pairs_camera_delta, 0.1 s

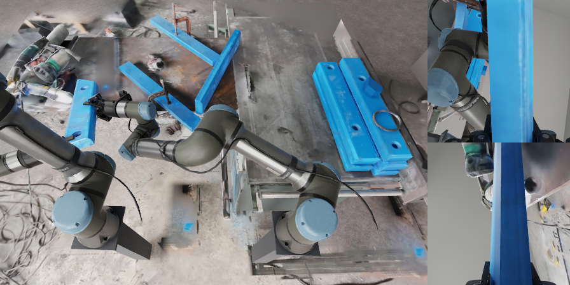R -568 -161 1068, -96 -9 27, 12 73 67, 36. L -527 -1 887, 92 -35 16, -15 -71 -69, 35. Camera 955, 2 -52 -85

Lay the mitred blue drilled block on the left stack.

R: position x=+0 y=-15 z=-12 rotation rx=+1.5 ry=+0.3 rz=-0.3 grip=-36 | L: position x=-1 y=-12 z=-10 rotation rx=+0.8 ry=+1.0 rz=-0.6 grip=-35
